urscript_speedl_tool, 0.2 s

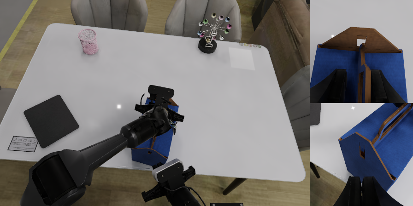R 68 639 148, -38 59 71, 88 1 47, 0. L 77 651 358, 14 79 60, 97 0 -23, 24. Camera 814, 8 86 51, 100 -9 0

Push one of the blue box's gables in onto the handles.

speedl(in_tool([0.000, 0.000, 0.000, 0.00, 0.00, 0.00]), a=5) # right
rq_move(255) # right
speedl(in_tool([0.000, 0.000, 0.000, 0.00, 0.00, 0.00]), a=5) # left
rq_move(184) # left
